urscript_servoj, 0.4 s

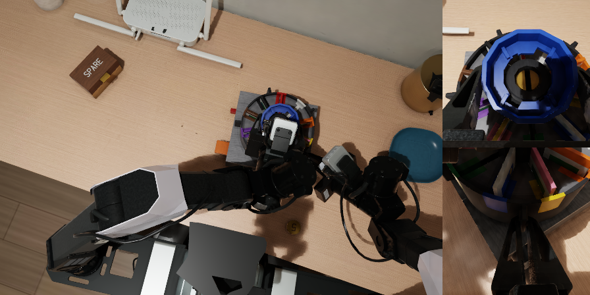R joints 21 91 -27 -34 30 -24, 299 -130 97, 46 74 -49, 85 -53 0, 6. L joints -65 122 -87 -2 58 -28, 346 -48 147, 90 -4 -44, -5 -100 -1, 79. Camera 99 21 929, 22 5 -98, 21 -98 0
servoj([0.3677, 1.5951, -0.4697, -0.5900, 0.5318, -0.4119]) # right
rq_move(239) # right
servoj([-1.1272, 2.1315, -1.5154, -0.0395, 1.0128, -0.4925]) # left
rq_move(40) # left

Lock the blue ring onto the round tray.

rq_move(255) # right
servoj([-1.1076, 2.1821, -1.7493, 0.3475, 0.9165, -0.6565]) # left
rq_move(152) # left
